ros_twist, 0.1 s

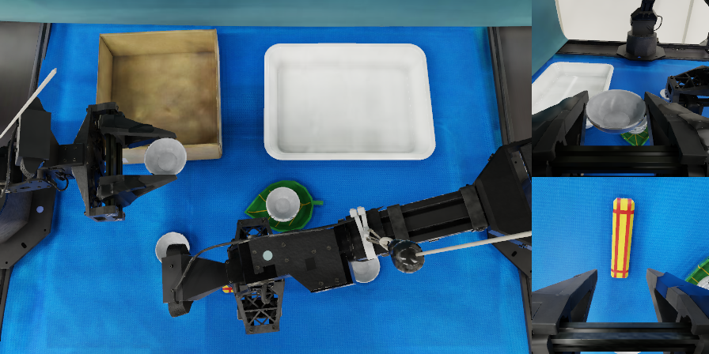R -117 15 70, -1 1 -100, 99 11 -1, 46. L 32 138 211, 10 -99 -1, -99 -10 0, 53. Camera -167 5 798, 28 0 -96, 2 -100 0

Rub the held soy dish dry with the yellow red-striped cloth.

right_twist: {linear: {x: -0.011, y: 0.005, z: -0.022}, angular: {x: 0.01, y: 0.00, z: -0.19}}
right_gripper: {position: 0.046}
left_twist: {linear: {x: 0.000, y: 0.000, z: 0.000}, angular: {x: 0.00, y: 0.00, z: 0.00}}
left_gripper: {position: 0.012}
